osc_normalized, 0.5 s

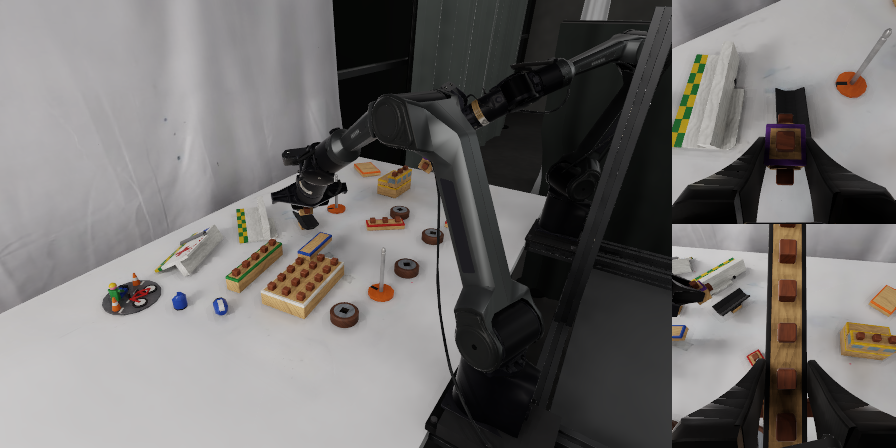R 303 -161 217, 79 9 -60, 10 -99 -2, 31. L 493 47 97, 55 -47 -69, -64 -77 2, 31. Camera -47 715 497, 50 -73 -47, -83 -56 0

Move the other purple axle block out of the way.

[0.000, 0.000, 0.000, 0.000, 0.000, 0.000, 1.00, -0.039, 0.409, 0.066, -0.023, 0.005, 0.353, 1.00]
